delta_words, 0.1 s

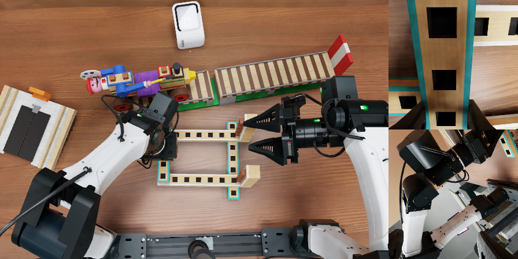R 120 627 192, -95 32 4, 24 79 -57, 57. L -74 850 214, 14 99 4, 99 -14 -2, 31. Camera 910, 1 95 31, 100 -1 0

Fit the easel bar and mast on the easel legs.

R right 0 open 1 L left 1 down 5 near 2 tipaway 0 close 31
